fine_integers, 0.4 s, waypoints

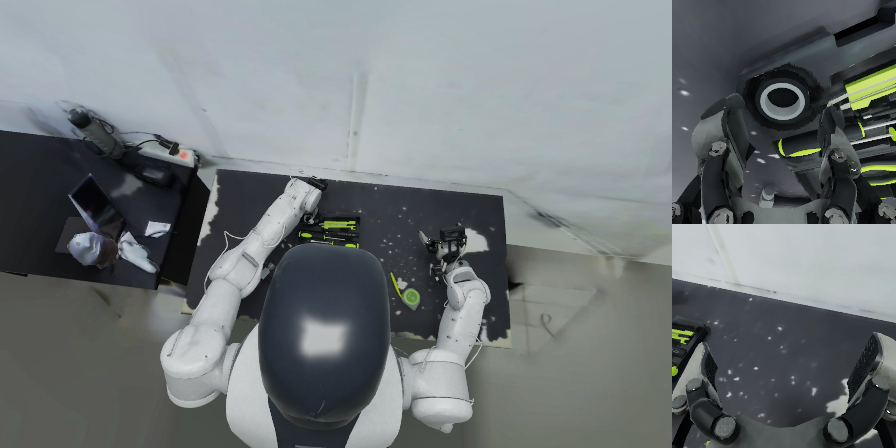R 451 -340 212, 93 27 -27, 27 -96 -3, 120. L 513 103 56, 10 -2 -99, -40 -92 -2, 60. Camera 67 -24 1252, 33 2 -94, 8 -100 1
45060,-33953,21187,-23413,-3018,-17749,12020,51291,10337,5575,-30664,6450,-1596,5986

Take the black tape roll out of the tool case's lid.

45060,-33953,21187,-23413,-3018,-17749,12020,51415,10418,2840,-30608,6559,-1776,5836
